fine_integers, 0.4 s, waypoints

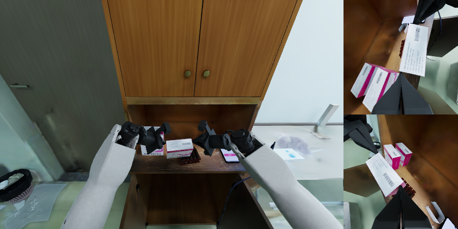R 612 -46 157, 52 70 -49, 84 -51 17, 0. L 606 100 151, 46 -57 -68, -89 -33 -33, 0. Base. Camera 151 62 582, 86 0 -51, 0 -100 0
61158,-4603,15714,-20663,-12970,-13286,0,60627,10043,15130,21283,-17046,11725,0,0,0,0

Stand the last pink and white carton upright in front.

60175,-2860,15964,-20659,-12950,-13410,0,59715,11700,15903,21029,-17175,11928,0,0,0,-22
